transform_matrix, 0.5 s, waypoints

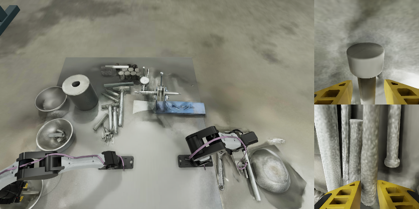R 54 -468 32, 6 -39 -92, -14 91 -40, 19. L -137 684 30, 1 8 -100, 100 -5 0, 35. Camera -193 20 969, 52 -3 -85, -3 -100 2
right matrix: -0.988 -0.142 0.064 0.054 -0.155 0.906 -0.393 -0.468 -0.002 -0.398 -0.917 0.032; gripper: 0.019
left matrix: 0.047 0.999 0.005 -0.137 0.996 -0.047 0.079 0.684 0.079 0.002 -0.997 0.030; gripper: 0.035

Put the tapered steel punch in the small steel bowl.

right matrix: -0.965 -0.233 0.123 0.072 -0.263 0.871 -0.414 -0.463 -0.011 -0.432 -0.902 0.106; gripper: 0.000
left matrix: 0.064 0.998 0.019 -0.123 0.993 -0.065 0.103 0.689 0.104 0.012 -0.995 0.111
